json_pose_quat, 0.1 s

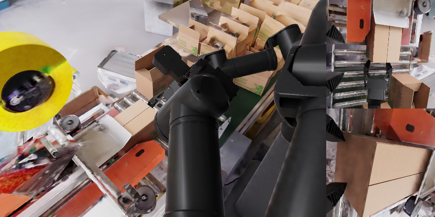R 452 118 44, 29 73 -62, 94 -9 34, 71. L 293 193 271, 46 -20 -87, -9 -98 18, 50. Camera 42 565 779, 42 -52 -74, -78 -63 0
{"right": {"position": [0.452, 0.118, 0.044], "rotation": [0.161, -0.615, -0.655, -0.408], "gripper": 0.071}, "left": {"position": [0.293, 0.193, 0.271], "rotation": [0.098, 0.966, -0.022, 0.239], "gripper": 0.050}}

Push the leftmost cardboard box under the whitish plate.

{"right": {"position": [0.453, 0.146, 0.048], "rotation": [0.156, -0.613, -0.662, -0.402], "gripper": 0.070}, "left": {"rotation": [0.097, 0.966, -0.022, 0.239]}}
